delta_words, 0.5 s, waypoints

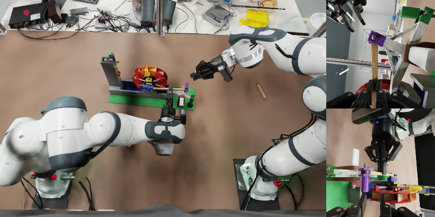R 181 857 616, -81 56 -17, -58 -81 5, 25. L 60 918 563, 11 0 99, 12 99 -2, 9. Camera 1092, 2 90 45, 100 -2 0

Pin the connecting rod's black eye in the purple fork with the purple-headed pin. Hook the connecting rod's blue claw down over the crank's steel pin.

R up 1 away 1 tipaway 0 close 1 L right 4 down 8 tipright 5 close 9
